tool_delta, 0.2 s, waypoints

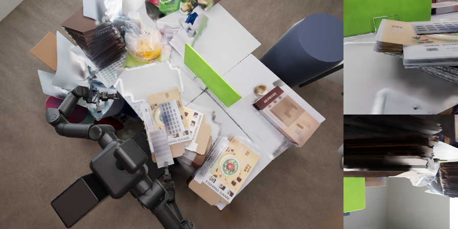R -46 1367 -127, -11 2 99, -1 -100 2, 2. L -440 1304 402, 89 43 13, -42 90 -6, 35. Camera 1484, 0 98 19, 100 0 0

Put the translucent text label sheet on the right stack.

R501520499501501501498 L500501500500500500501
